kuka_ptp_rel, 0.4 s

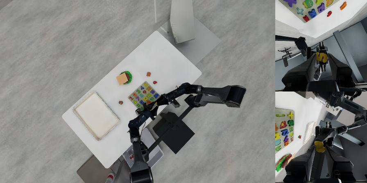R joints 21 81 -21 -65 -63 -82, 198 -35 201, 23 96 -14, -35 22 91, 28. L joints -30 89 -39 -96 57 -22, 200 -11 195, -1 -94 -34, 91 -15 39, 36. Camera 290 79 943, 9 -8 -99, -66 -75 0

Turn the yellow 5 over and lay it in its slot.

R: GRIP(42.1)
L: GRIP(31.5)
